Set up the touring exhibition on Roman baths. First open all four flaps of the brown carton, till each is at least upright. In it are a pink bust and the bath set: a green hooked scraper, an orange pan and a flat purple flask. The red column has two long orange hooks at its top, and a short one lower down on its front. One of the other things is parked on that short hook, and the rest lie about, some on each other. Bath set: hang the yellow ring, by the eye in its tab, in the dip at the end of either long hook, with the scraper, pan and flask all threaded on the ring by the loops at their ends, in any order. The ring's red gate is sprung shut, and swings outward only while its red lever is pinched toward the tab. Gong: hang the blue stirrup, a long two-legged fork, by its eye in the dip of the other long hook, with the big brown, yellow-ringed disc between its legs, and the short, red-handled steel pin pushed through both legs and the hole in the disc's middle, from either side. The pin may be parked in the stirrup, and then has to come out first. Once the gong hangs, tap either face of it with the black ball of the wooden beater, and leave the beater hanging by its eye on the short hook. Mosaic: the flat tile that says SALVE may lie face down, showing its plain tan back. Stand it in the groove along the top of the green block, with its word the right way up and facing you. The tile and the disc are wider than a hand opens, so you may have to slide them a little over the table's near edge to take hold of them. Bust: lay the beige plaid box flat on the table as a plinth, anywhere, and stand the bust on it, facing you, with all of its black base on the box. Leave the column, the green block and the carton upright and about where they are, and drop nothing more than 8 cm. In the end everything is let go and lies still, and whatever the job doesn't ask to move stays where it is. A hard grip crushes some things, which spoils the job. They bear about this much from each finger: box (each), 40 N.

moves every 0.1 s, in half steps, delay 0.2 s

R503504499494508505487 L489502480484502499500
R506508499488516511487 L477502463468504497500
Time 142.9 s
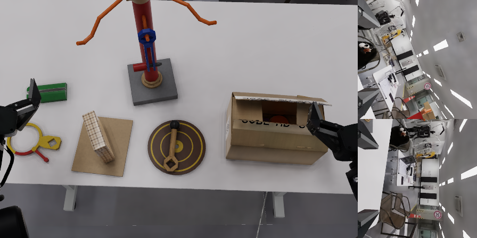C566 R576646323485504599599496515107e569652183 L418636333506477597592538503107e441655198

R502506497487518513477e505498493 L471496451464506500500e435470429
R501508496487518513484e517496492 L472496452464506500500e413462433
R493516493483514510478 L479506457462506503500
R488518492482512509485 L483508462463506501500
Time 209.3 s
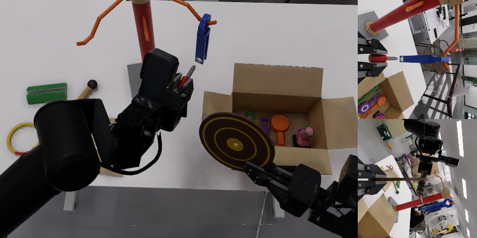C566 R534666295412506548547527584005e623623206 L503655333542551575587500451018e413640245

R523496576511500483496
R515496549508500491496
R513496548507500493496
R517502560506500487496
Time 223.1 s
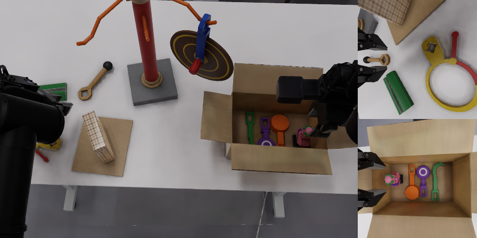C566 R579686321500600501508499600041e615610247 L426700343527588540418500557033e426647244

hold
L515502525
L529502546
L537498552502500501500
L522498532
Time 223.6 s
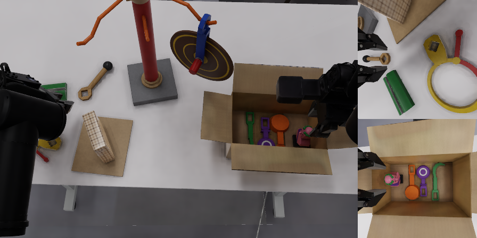C566 R579686321500600501508499600041e615610247 L429701348527588539418500557033e428646247

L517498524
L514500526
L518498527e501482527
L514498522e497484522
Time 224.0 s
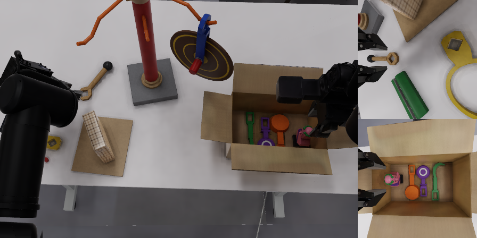C566 R579686321500600501508499600041e615610247 L432701353526588540418499557033e431643253

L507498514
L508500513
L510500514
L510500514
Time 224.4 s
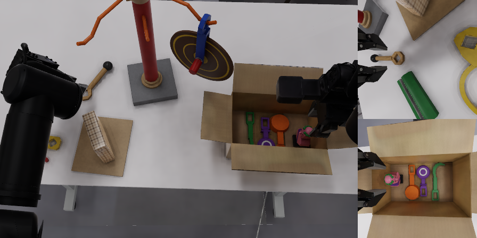C566 R579686321500600501508499600041e615610247 L435701358526588540418499557033e432640258

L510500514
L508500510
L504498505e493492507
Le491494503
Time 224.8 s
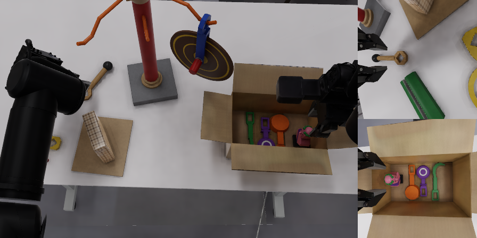C566 R579686321500600501508499600041e615610247 L436701360526588540418499557033e433639260

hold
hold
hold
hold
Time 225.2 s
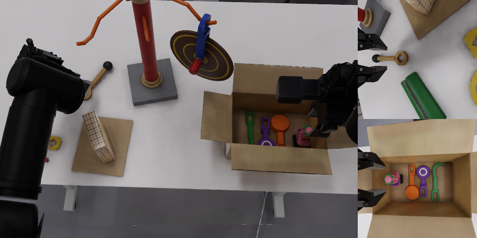C566 R579686321500600501508499600041e615610247 L437701360526588540418499557033e433638261

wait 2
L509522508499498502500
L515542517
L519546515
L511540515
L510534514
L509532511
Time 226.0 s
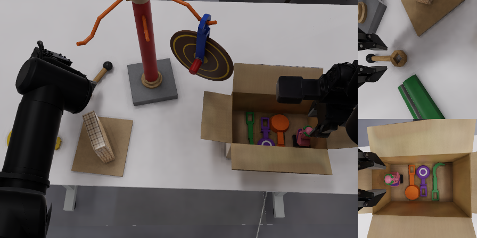C566 R579686321500600501508499600041e615610247 L439709364525588540417498556033e436636264

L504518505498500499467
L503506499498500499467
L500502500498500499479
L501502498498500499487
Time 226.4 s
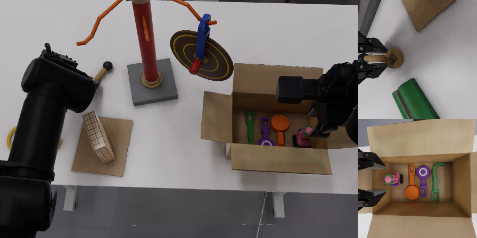C566 R579686321500600501508499600041e615610247 L441713365525588540417498556018e438633268

L501502498500500500487
L499502497500500500487
L499482497
L498462499
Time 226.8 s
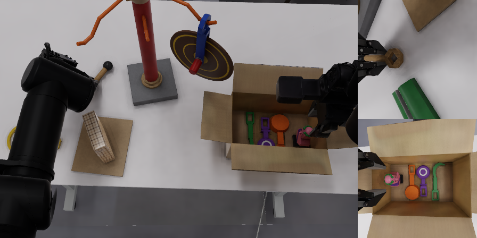C566 R579686321500600501508499600041e615610247 L441713366526588540417499556014e438633268

L498450503e477504491
L499450502e476502493
L497470501
L502492501
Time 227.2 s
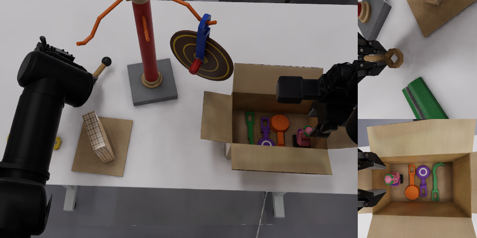C566 R579686321500600501508499600041e615610247 L441705365526588539417500556014e436634267

hold
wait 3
L497474483505512511490
L496448466511524520490
L501438460515530525490
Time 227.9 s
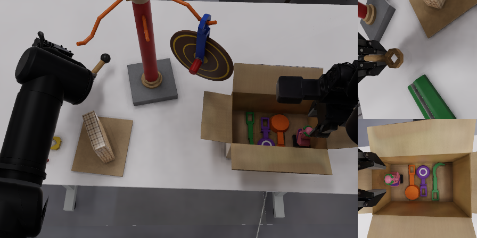C566 R579686321500600501508499600041e615610247 L440702365525588539418498557014e433635265

L505440457513530523490
L513444456513530523490
L520450456512530525490
L533456452512530525490
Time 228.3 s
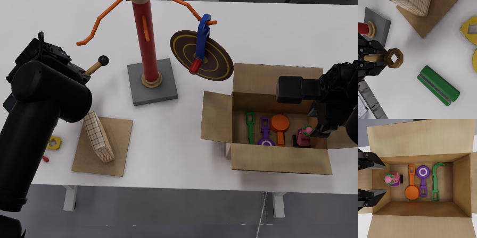C566 R579686321500600501508499600041e615610247 L440689357519588543433479571014e424639255

L539458454513530523490
L546462454513530523490
L548466455513530523490
L535480470507520512490
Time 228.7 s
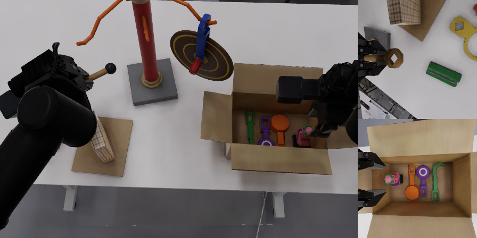C566 R579686321500600501508499600041e615610247 L447679347511586549457460581014e415639248

L537482474507518512490
L546474471509522518490
L544480474507518514490
L547480481508518513490
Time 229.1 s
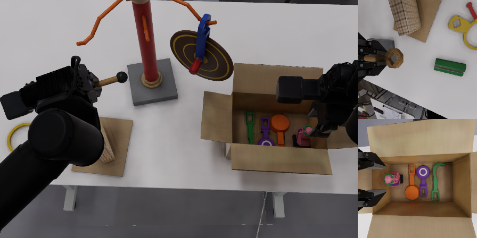C566 R579686321500600501508499600041e615610247 L453675342509585552473452583014e411638246

L557474481509522516490
L557476481507520514490
L558478486507518514490
L566478489509518516490
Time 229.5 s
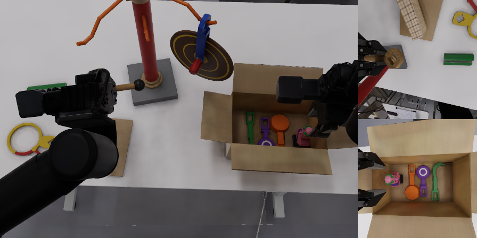C566 R579686321500600501508499600041e615610247 L463670337507583556490445583014e411637248

L570478490510520514490
L545488494504512508490
L534492496503510507490
L536488498504510508490
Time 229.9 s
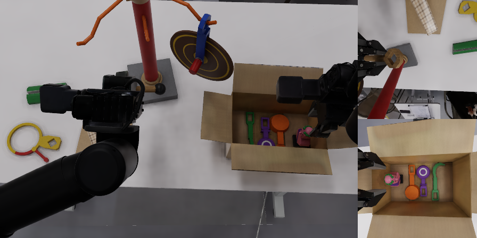C566 R579686321500600501508499600041e615610247 L475667335506580559506440580014e415637253

L537490496504510508490e512486528
L528492498504506505490e508484527
L522492500504506505490
L520492499502506504490
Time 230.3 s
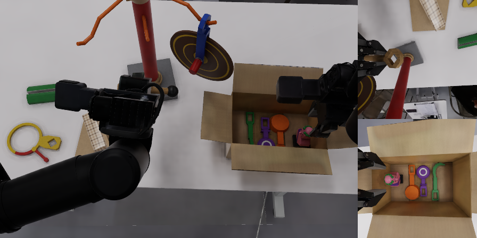C566 R579686321500600501508499600041e615610247 L482665334506579561514439578014e418635257

L516494499
L514494500502504504490
L514494500e505486518
L516494499503504502490e504484519
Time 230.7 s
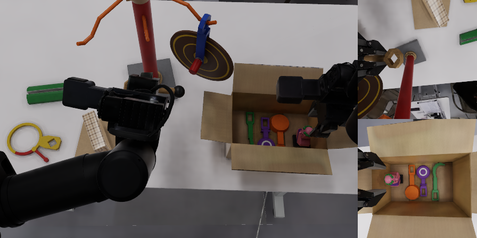C566 R579686321500600501508499600041e615610247 L485664334506578562518438576014e419634259

L510494500
L504498501
hold
hold
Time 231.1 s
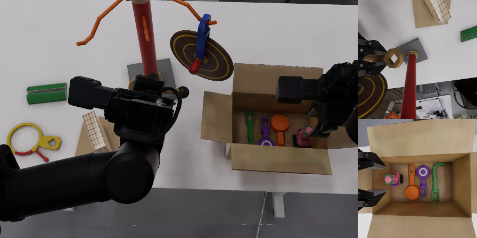C566 R579686321500600501508499600041e615610247 L488663333506578563521438575014e421632262

hold
L516498526
L530498552
L522494542
L520494542
L529498556e539484531
